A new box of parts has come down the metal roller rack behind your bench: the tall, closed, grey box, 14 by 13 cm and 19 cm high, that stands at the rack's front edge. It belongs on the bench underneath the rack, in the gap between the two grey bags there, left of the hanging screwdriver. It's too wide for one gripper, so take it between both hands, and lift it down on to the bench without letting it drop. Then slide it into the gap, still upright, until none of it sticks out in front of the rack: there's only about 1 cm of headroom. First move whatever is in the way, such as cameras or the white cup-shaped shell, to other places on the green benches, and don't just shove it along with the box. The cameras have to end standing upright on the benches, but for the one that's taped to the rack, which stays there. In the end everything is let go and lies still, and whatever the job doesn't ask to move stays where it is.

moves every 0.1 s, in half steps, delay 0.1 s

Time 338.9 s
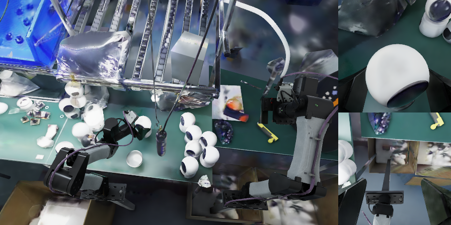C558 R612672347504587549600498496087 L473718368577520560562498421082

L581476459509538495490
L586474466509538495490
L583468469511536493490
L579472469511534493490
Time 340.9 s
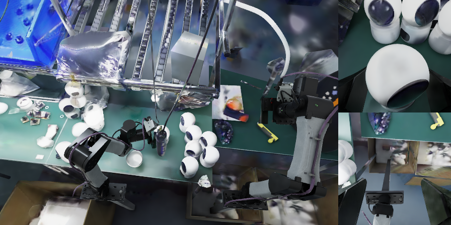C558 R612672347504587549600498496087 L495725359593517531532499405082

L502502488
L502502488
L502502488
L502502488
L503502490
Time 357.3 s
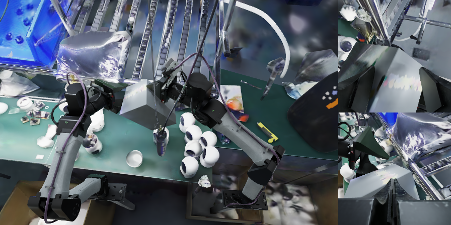C558 R481635367412497548548499588000 L456655370554529579511405528072

R421628531489488478500 L446496498520508489500
R423632530491488479500 L450504499518508488500
R429636528491490479500 L456512500516510488500
R437632529491490479500 L462510499516512488500
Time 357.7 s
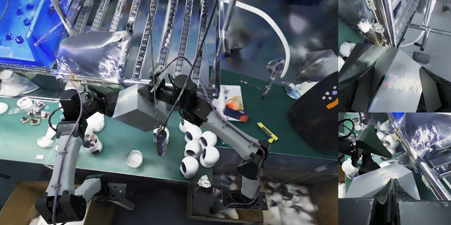C558 R470646369409502541541500591000 L446666372551530581509405529072

R449640529491492477500 L472512500514512488500
R461650531490494474500 L482516501512514488500
R469664530488496472500 L487524504508516487500
R478650529490498474500 L490506503508514487500
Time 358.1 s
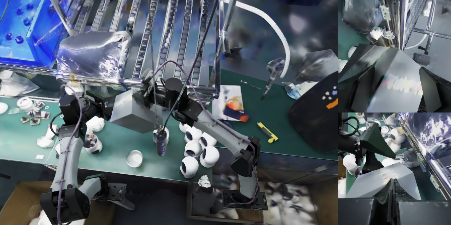C558 R465653369407505537537500593000 L442674373551529581509405528072

R482640530490500474500 L492494503506512487500
R489644533490500474500 L495506503504512486500
R493660535490500472500 L497528506502512484500
R493658533488502472500 L497526504500512484500
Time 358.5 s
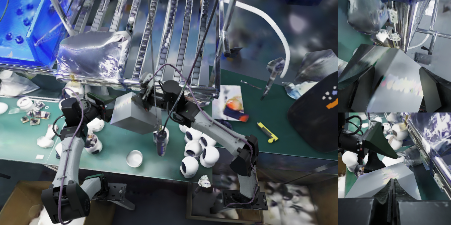C558 R463659369407506535535500594000 L441679374551529581510404528072

R495642534488502474500 L495506503500510484500
R497628534491502477500 L495492503504510486500
R499644536491502477500 L495512503506510487500
R501646535490502474500 L496514501502510484500
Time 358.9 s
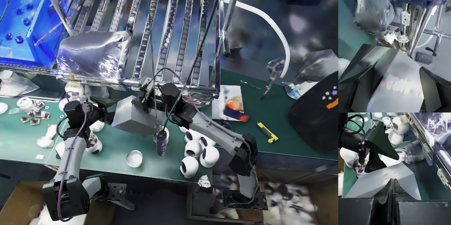C558 R462665370406508534534499594000 L441686374552530580510405529072

R503640535488504474500 L496508499500510484500
R505644537488504474500 L496512501502508484500
R505636535489504476500 L496504501506508487500
R505662535488504474500 L496532499502508486500
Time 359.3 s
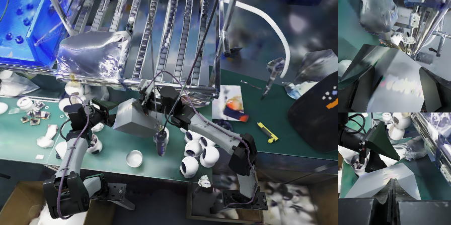C558 R462670370406510533534499594000 L441692374553530579510405529072

R507656535488504474500 L494524501498508486500
R509650534486506472500 L494518499496506485500
R512640532486506470500 L492506501494504485500
R514662532484506467500 L490526501496502487500
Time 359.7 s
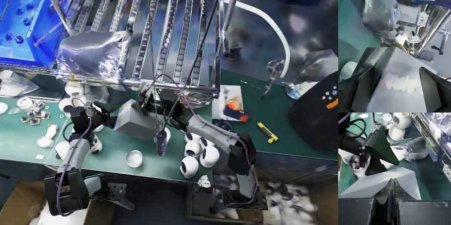C558 R461673370406508533533498594000 L442696374555529579510404528072

R514660532484506467500 L490524503496502487500
R516658531482506467500 L490522503494502487500
R518644531484508469500 L487506504494502487500
R518640529484508469500 L487500504496500487500
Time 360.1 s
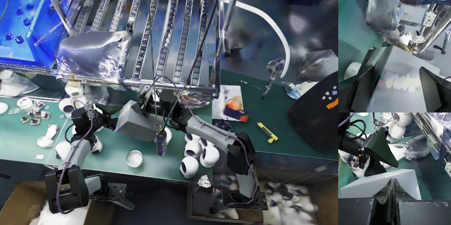C558 R460676371406509533533498595000 L442700373556529578510405528072

R518640529482508469500 L487500504496500487500
R520640529482508469500 L487498504495500489500
R518660529482508467500 L488520502495498489500
R518660529482508467500 L486520502495498489500
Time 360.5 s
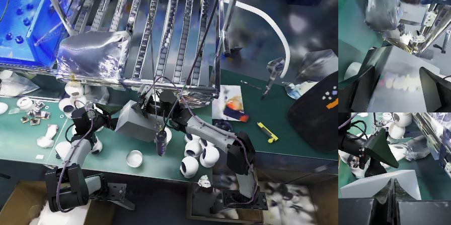C558 R460676371406508533533498595000 L443700374557528578510404527072

R520656529480508467500 L486518502493498489500
R520644529482508467500 L485504504495498491500
R520656527482508469500 L483516506497496492500
R520656529482508469500 L483516506497496492500
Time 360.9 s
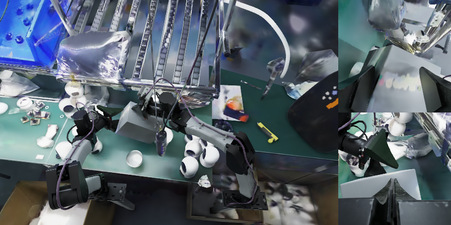C558 R460679371406509533532498595000 L443703373557528577509405528072

R520654527482508469500 L483514506497496492500
R520642529482508469500 L483502506497496492500
R520646529484508469500 L483504508501496492500
R520644529484508469500 L483502508501496492500
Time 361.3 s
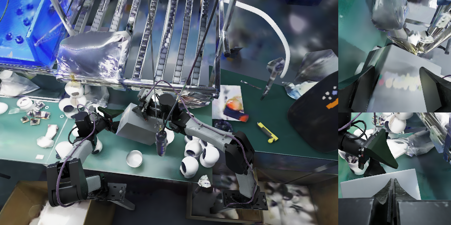C558 R460682371406510532532498595000 L443706373558529576508405530072

R520642527484508469500 L483502508499496492500
R520650527484508471500 L483510506497496492500
R520644527486508472500 L483506508499496492500
R520642527484508471500 L483504506499496492500
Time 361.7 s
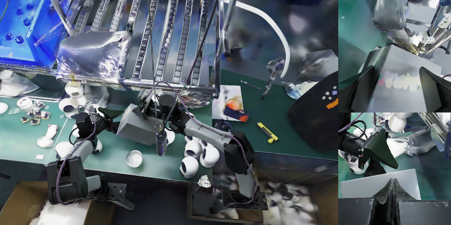C558 R460685371406510532532498595000 L443709373558529576508405530072

R520648529484508471500 L483508506499496494500
R520642529486508472500 L483502508501496494500
R520640527484508471500 L483502508501496494500
R520650527484508471500 L483510508499496494500
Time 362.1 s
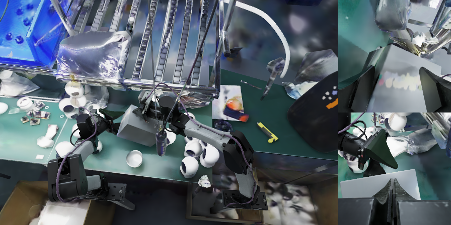C558 R460686371406510532532498595000 L443711372558529576508405530072

R520644527484508471500 L483506508501496494500
R520642527484508471500 L483504506499496492500
R523652525482508469500 L483512506499496494500
R525648526484508469500 L483506506499496494500
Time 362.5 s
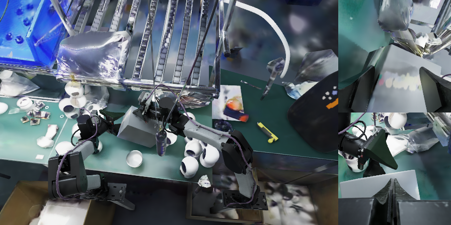C558 R460689371406510532532498595000 L443713372558529576508405530072

R525646526484508469500 L483504506499496494500
R525654526482508469500 L481510505499494494500
R525650526482508469500 L483506508499494492500
R525648526482508469500 L483504508499494492500
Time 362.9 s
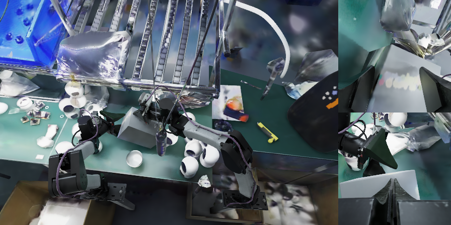C558 R460691371406511532532498595000 L443715372558530576509405531072

R525640526484508469500 L483496508499496492500
R527644524482508469500 L483496508499496492500
R527644524482508469500 L483496508499496492500
R526650518480508469500 L483502506499496492500
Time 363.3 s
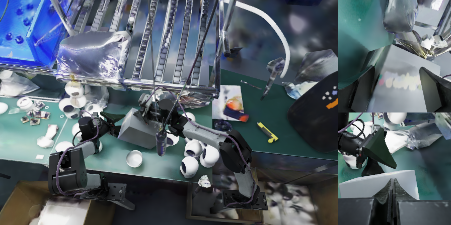C558 R460693372406512533533498595000 L443717372557531576508406533072

R526644514480508467500 L483498506499496492500
R526644514480508467500 L485496504499496492500
R526640514480508467500 L485496504499496492500
R526642514478508467500 L483496504499496492500
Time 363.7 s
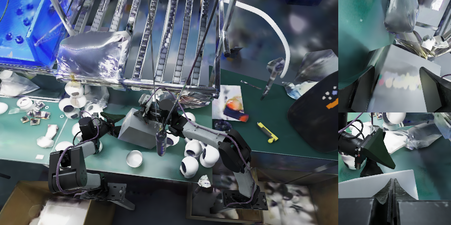C558 R460694372406511533533498594000 L443718372557531576508406533072

R527642512478508467500 L483496506499496492500
R527642512478508467500 L485494506499496492500
R527640512478508467500 L485494504499496492500
R537650523477512462500 L474498512499488496500
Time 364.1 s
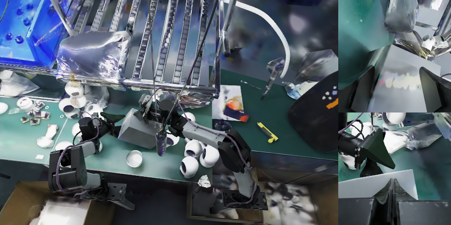C558 R460694372406510533533498594000 L443718372557531576508406532072

R537644521479512463500 L474498512499488496500
R538642519477512462500 L478494513500490498500
R538638517477510464500 L480494511502492498500
R547648525475514462500 L469498520502484500500
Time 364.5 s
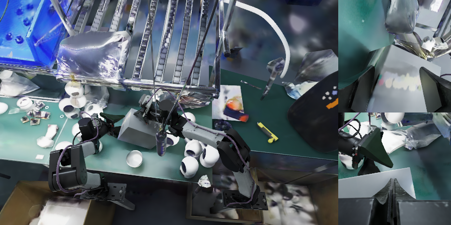C558 R460695373406510534533497594000 L442719372557531576507406534072

R547648525475514462500 L469498520502484500500
R544646520475514462500 L471498518502486502500
R538640516477512462500 L473498516502486502500
R550636519475514462500 L465498521501482504500
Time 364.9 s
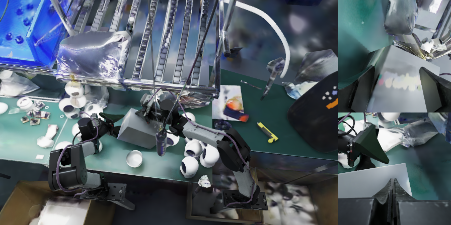C558 R461697375407511536535497593000 L441719373556531577506406533072

R548636519475514462500 L465498521501482504500
R561634527475518460500 L454498528503478507500
R576602519477516462500 L445462531509480507500
R589572513478514467500 L437424533515482508500
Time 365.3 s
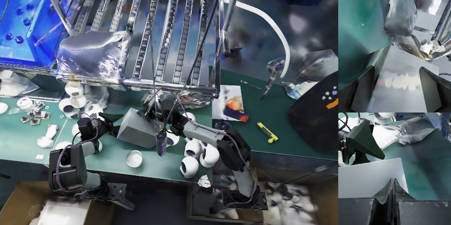C558 R464699377409513539538497592000 L440718373554531578505406533072

R580562505478510469500 L439426534513484508500
R561550497482508473500 L449440531509488507500
R541544496487504480500 L461482521495490503500
R535538495488504482500 L466512513484490500500
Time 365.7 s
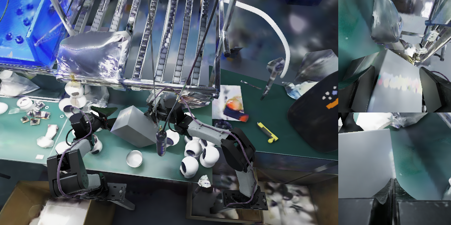C558 R472705378412524541542499591000 L434707378550523583507403522072

R531526496492502487500 L470518510484490500500
R527514498493502489500 L475522509484490500500
R522510499493502491500 L477526507484490500500
R522506499495502491500 L477528505482490499500
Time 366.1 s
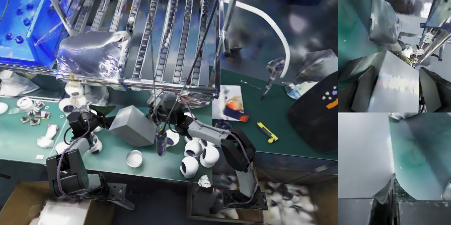C558 R473708378413527541543499590000 L433705379550522584507403522072

R522506501495502491500 L477528505482490499500
R520506499495502491500 L477528507482490499500
R518502501495502493500 L481528505484490500500
R514492502 L484530502484492500500
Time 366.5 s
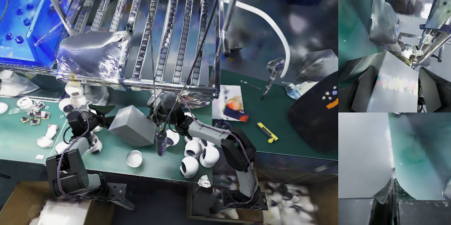C558 R474711377414532540543500590000 L432705379549523584507403523072

R507480507 L488530498486492500500
R503472508505502505500 L490526499490494501500
R499464510507502509500 L494520499492496503500
R496460512509502509500 L496514499496496501500
